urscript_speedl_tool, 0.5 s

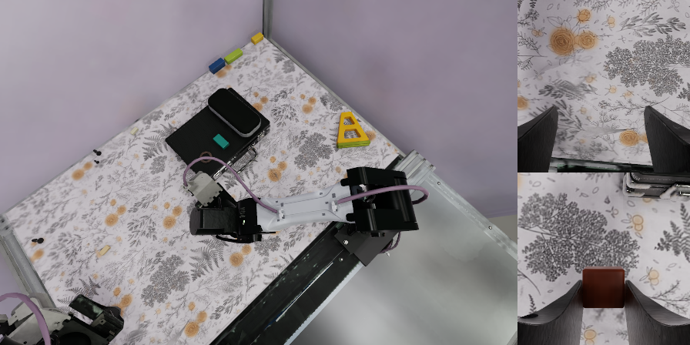R -122 706 129, -51 71 48, 67 -2 74, 31. L -331 567 -143, -41 84 36, 68 1 74, 70. Camera 765, 0 95 31, 100 0 0

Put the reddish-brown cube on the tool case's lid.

speedl(in_tool([0.132, 0.041, 0.009, 0.00, 0.01, 0.02]), a=5) # right
rq_move(255) # right
speedl(in_tool([0.000, 0.000, 0.000, 0.00, 0.00, 0.00]), a=5) # left
rq_move(64) # left
